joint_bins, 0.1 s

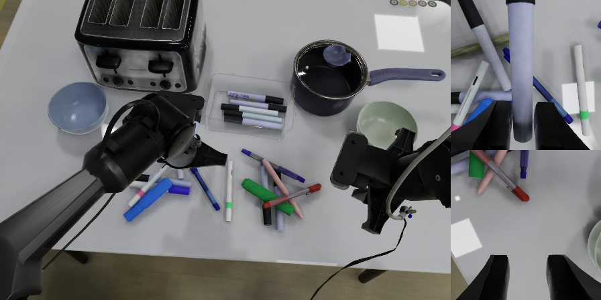R joints 11 79 -70 0 67 -54, 294 -236 183, 24 5 -97, 90 -38 20, 26. L joints -35 114 -94 8 66 -32, 355 66 121, 22 -3 -97, -20 -98 -2, 15. Camera 111 -14 692, 42 1 -91, 3 -100 0

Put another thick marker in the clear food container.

128 128 128 128 128 128 78 128 133 120 129 128 143 0
